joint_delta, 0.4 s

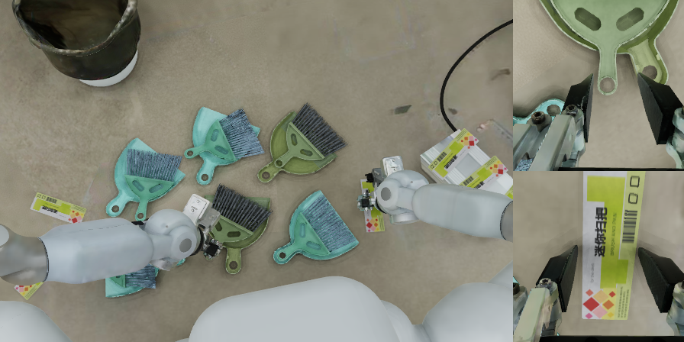R joints -26 38 -63 81 109 -19 33, 319 -325 13, 14 -3 -99, -13 -99 2, 52. L joints -2 -52 92 -99 -101 27 -30, 288 88 99, 6 -19 -98, -67 -74 10, 35. Camera 88 22 1473, 25 -5 -97, -20 -98 0

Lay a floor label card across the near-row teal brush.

R498503500496501497501486 L500500500500500500500501
